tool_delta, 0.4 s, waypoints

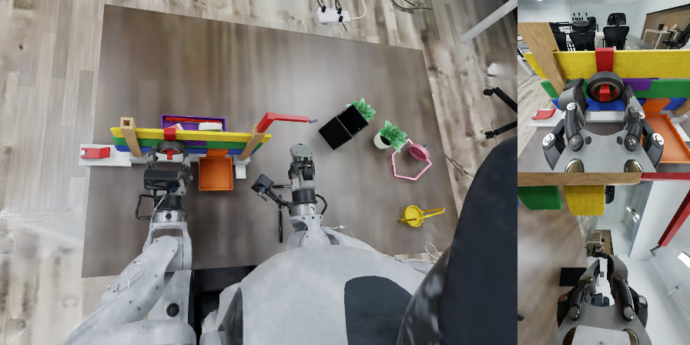R 284 670 252, -7 0 100, 0 -100 0, 12. L -30 724 236, -6 -5 100, 100 1 6, 65. Camera 875, 25 94 25, 97 -26 0

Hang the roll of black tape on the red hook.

R500501500499500500501 L499500499499500499521
